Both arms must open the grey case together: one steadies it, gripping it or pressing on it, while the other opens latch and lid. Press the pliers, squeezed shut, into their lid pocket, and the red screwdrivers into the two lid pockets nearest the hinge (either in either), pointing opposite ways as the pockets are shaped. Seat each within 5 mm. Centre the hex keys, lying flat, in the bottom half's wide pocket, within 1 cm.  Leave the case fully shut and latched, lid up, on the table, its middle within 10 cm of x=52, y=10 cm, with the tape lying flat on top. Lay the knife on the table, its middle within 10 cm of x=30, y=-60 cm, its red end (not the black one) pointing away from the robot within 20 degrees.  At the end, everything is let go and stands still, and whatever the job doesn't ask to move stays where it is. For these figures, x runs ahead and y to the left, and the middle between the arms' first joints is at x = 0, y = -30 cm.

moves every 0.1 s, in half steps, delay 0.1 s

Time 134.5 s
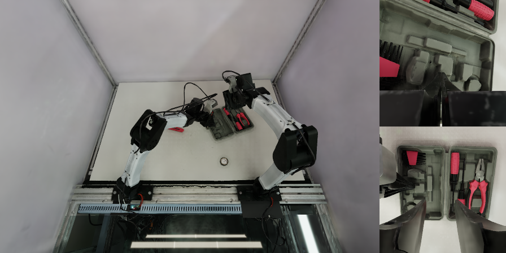C559 R546672386478578559593499537042 L531705378582552523548459422000

R509520515504506493500 L475550475488498516500
R509520515504506493500 L475550475488498516500
R509520512501506494500 L475550475486498515500
R505516510500504496500 L475550475486498515500
R504512509 L475550475488498516500
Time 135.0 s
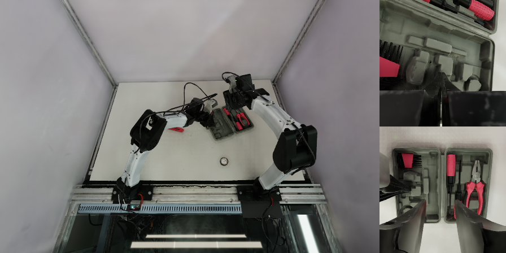C559 R547673387481577561593496535042 L531705378582552523548459422000

R501514506 L475550475488498516500
R500514500 L475550475486498515500
R499508497 L475550475488498516500
R499502497 L475552475488498516500
L475550475488498516500
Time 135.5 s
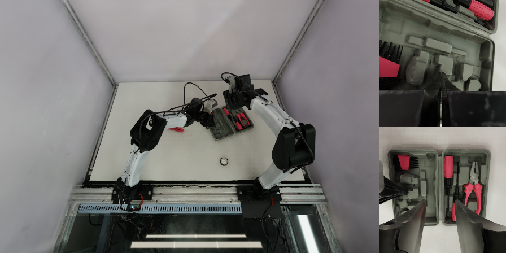C559 R547675389482577561594495534042 L531705378582552523548459422000

R498502496 L475550475486498515500
L475550475486498515500
L475550475488498516500
L475550475488498516500
L475550475486498515500
L475550475486498515500
L475550475488498516500
R515508502491494523509 L475550475488498516500
R531514507482490545509 L475550475486498515500
R568522519473490570507 L475550475486498515500
R600524529469492584500 L475550475488498516500
R605514539473492589500 L475550475488498516500
R597502545479490591500 L475550475486498515500
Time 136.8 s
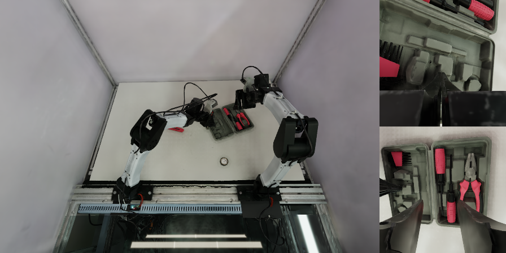C559 R563682392462578550592527529050 L531705378582552523548459422000

R567508539489488575500 L475550475486498515500
R548522529494488560500 L475550475488498516500
R517530510498488541500 L475550475488498516500
R502530508505490526500 L475550475488498516500
R491522506508492517500 L475550475486498515500
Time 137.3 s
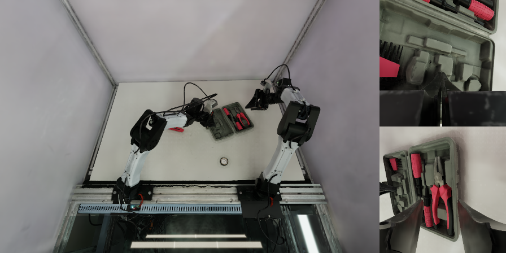C559 R579694399437565542577560521050 L531705378582552523548459422000

R495518509510494511500 L475550475486498515500
R495524504508496510500 L475550475488498516500
R496532500506496509500 L475550475488498516500
R495528497505496508500 L475550475486498515500
R497520498505496508500 L475550475486498515500
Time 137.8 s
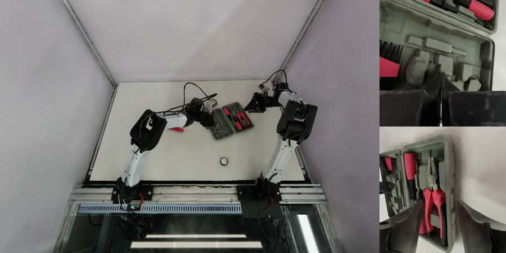C559 R578700399434563542574563523050 L531705378582552523548459422000

R497506501505496508500 L475550475488498516500
R497498501505498508500 L475550475486498515500
R497494501505498508500 L475550475488498516500
R497494498505498508500 L475550475486498515500
R497492498505498508500 L475550475488498516500
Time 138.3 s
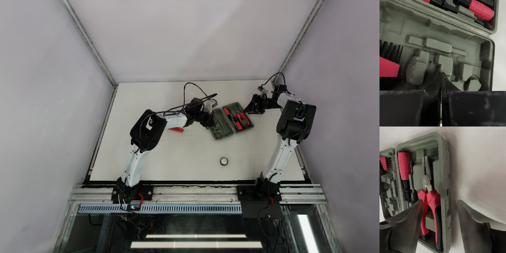C559 R578703399434563542574563523050 L531705378582552523548459422000

R497492498505498508500 L475550475488498516500
R498490499503498507500 L475550475488498516500
R500490500504498505500 L475550475486498515500
R502492501 L475550475486498515500
R502494501 L475550475486498515500
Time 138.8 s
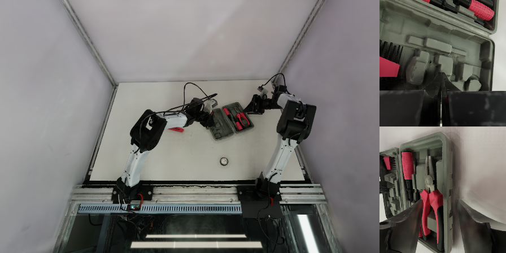C559 R577702399432560542572565525050 L531705378582552523548459422000

L475550475488498516500
L475550475488498516500
L475550475486498515500
R497498501 L475550475486498515500
R491500499 L475550475486498515500
R482502496 L475550475488498516500
R474502493 L475550475488498516500
